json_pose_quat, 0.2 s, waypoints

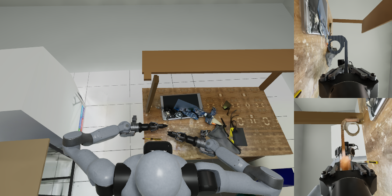R 313 -111 121, 32 95 0, -4 1 -100, 33. L 365 -99 123, 2 -100 7, 5 7 100, 10. Camera -80 31 1254, 51 0 -86, -1 -100 -1
{"right": {"position": [0.313, -0.111, 0.121], "rotation": [0.699, -0.696, 0.129, -0.101], "gripper": 0.033}, "left": {"position": [0.365, -0.099, 0.123], "rotation": [0.730, 0.683, 0.025, -0.010], "gripper": 0.010}}

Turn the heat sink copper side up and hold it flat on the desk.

{"right": {"rotation": [0.698, -0.697, 0.128, -0.102], "gripper": 0.000}, "left": {"rotation": [0.730, 0.682, 0.026, -0.010], "gripper": 0.025}}
